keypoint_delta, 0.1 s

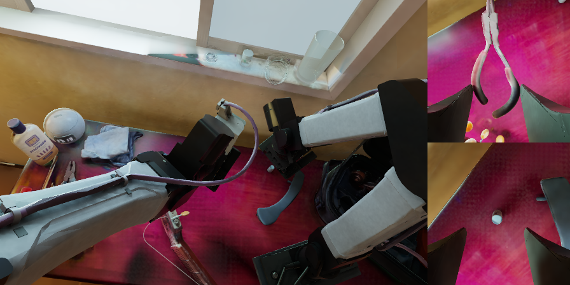R 280 615 296, 43 85 30, 57 1 -82, 68. L 63 520 232, 40 70 59, 82 1 -57, 57. Camera 686, 13 87 48, 99 -15 0

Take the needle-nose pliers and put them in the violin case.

R498418501474493518467521516 L495479504519494461564494477
